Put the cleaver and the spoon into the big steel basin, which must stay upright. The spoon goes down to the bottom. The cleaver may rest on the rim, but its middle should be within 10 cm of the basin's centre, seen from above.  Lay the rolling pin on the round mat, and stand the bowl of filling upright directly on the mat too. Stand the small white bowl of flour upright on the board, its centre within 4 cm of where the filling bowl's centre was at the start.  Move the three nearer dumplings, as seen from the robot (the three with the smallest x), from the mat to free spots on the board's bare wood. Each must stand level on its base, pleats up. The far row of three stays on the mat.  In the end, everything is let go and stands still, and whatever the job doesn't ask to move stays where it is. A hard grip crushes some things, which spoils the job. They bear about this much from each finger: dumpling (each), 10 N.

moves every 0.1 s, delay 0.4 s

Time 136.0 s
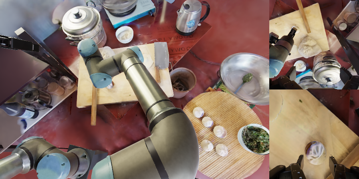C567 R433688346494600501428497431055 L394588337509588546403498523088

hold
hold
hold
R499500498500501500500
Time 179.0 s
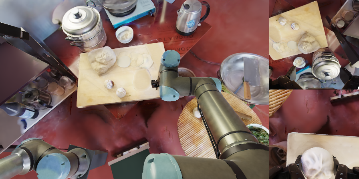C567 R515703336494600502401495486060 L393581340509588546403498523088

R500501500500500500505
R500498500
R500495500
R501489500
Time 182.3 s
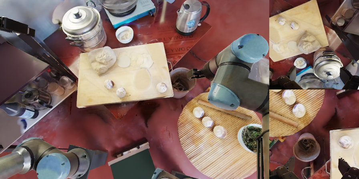C567 R554659328492597521400491501087 L397583347508590544404496528088

L562570588492519509500
L565583586492520509500
L565595581492520510500
L562604574492520509500
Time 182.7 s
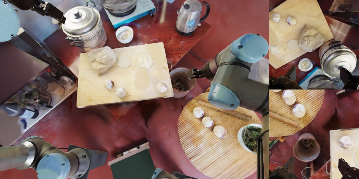C567 R554659328492597521400491501087 L414595373506593535411489545088

L558609564492519508500
L552610553492518507500
L546606542493517507500
L538597532493515506500
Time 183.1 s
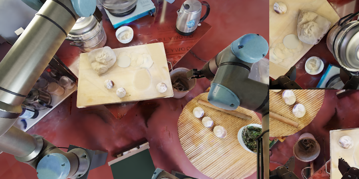C567 R554659328492597521400491501087 L438627404502597524427485567088

L530582523495512504500
L522563515496509503500
L514539508498505501500
L507517503
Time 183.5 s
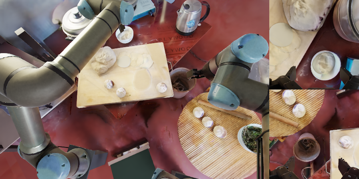C567 R554659328492597521400491501087 L456666423497599514446486583088

L502504501
hold
hold
hold
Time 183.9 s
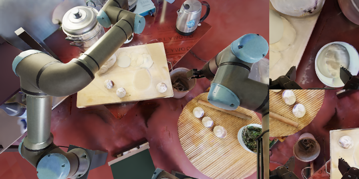C567 R554659328492597521400491501087 L463687428495599510455489589088

L501507501500500500460
L500512501500500500460
L500516501500500501460
L499516500500500501462
L499516501500500500478
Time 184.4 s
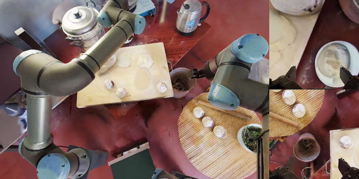C567 R554659328492597521400491501087 L463688428495599510455489589087

L499516501500500500488
L499516501
L498516501
L498514501
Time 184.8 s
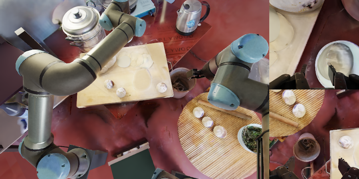C567 R554659328492597521400491501087 L463693429495599510455488589042

L498511501
L498508501
L499506500
L499504500499500500464
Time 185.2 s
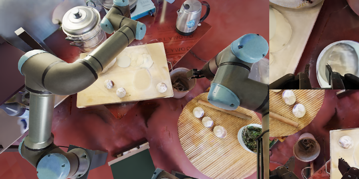C567 R554659328492597521400491501087 L463698429495599510455488589035

L499503500499500500464
L499501500500500500465
L499500500500500500480
L499500500500500500493
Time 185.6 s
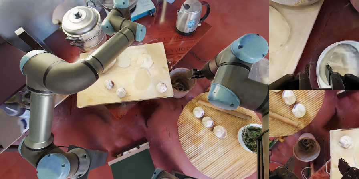C567 R554659328492597521400491501087 L463701430495599510455488589035

L500500500500500500493
L500497500500500500493
L500495500
L499489500
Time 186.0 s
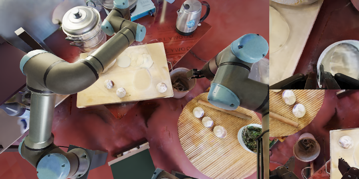C567 R554659328492597521400491501087 L463701430495599510455489589007

L500484501
L500480501
L500480501
L501479501
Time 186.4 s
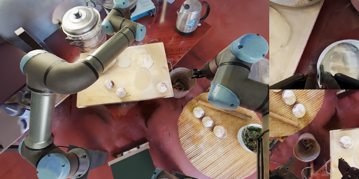C567 R554659328492597521400491501087 L463701429495599509455489589007

L500480501
L500486501
L500492501
L500496501
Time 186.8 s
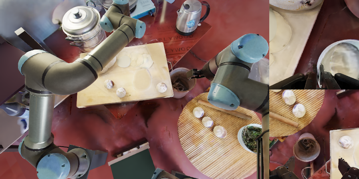C567 R554659328492597521400491501087 L463695429495599509455489589007

L500496500
L500497500
L500497500
hold
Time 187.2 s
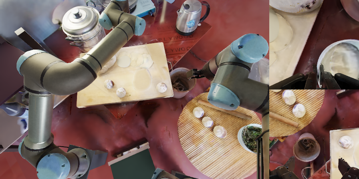C567 R554659328492597521400491501087 L463692430495599509455489589007

hold
L503499496
L511496486500501500493
L523493470501503500493
L534489453501505500493
L539487438501506500493
L540486426500506500493
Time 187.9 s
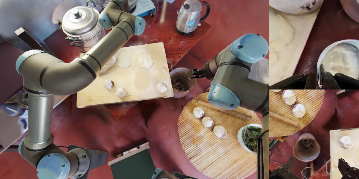C567 R554659328492597521400491501087 L463691429495599510455489589007

L537487415500507501493
L531490408501507501493
L523493404501507501493
L514496404501507500493
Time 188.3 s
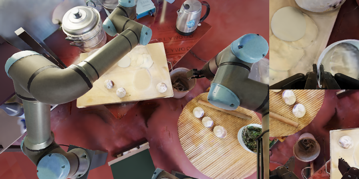C567 R554659328492597521400491501087 L475687411495599511461488591007

L506499407501507500493
L499502414501507500493
L494505425501506500493
L491506439501505500493
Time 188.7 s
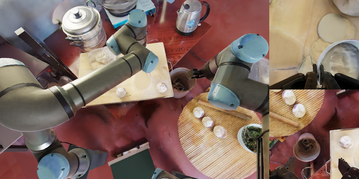C567 R554659328492597521400491501087 L485684377495599512469488594007

L491506455501504500493
L493504472
L497502488
L500501497
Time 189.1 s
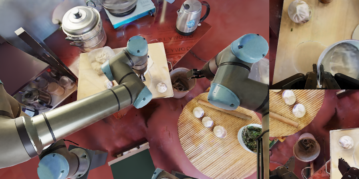C567 R554659328492597521400491501087 L484684347496599513477487596007

hold
hold
hold
L501506500
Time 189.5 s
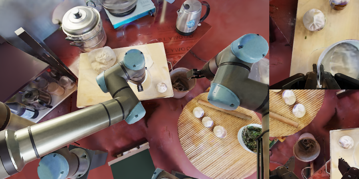C567 R554659328492597521400491501087 L482686337497599514480486597007

L501511500
L500516499
L499517499
L499514499
L499511500
L499508500
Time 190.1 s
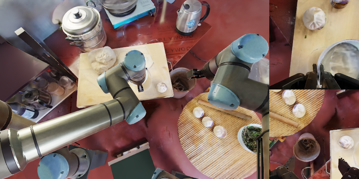C567 R554659328492597521400491501087 L482688337497599514480486597007

L499507500
L499504499500500500528
L499503500499500500528
L499502500499500500528
